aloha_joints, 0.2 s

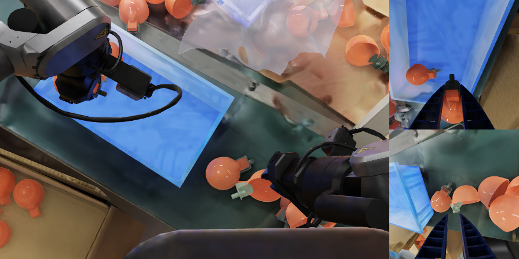R joints -82 -68 116 -129 -26 32 65, 276 -126 107, 24 33 -91, -61 -68 -41, 20. L joints -72 43 -69 -72 -107 -80 -24, 449 182 130, 2 7 -100, -94 35 1, 26. Camera 122 5 930, 29 -1 -96, -2 -100 0
[-1.249, 0.753, -1.200, -1.254, -1.871, -1.391, -0.422, 0.25, -1.426, -1.194, 2.019, -2.256, -0.454, 0.566, 1.132, 0.20]

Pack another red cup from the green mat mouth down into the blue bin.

[-1.273, 0.729, -1.259, -1.236, -1.942, -1.384, -0.397, 0.00, -1.376, -1.213, 1.963, -2.256, -0.482, 0.581, 1.088, 0.20]
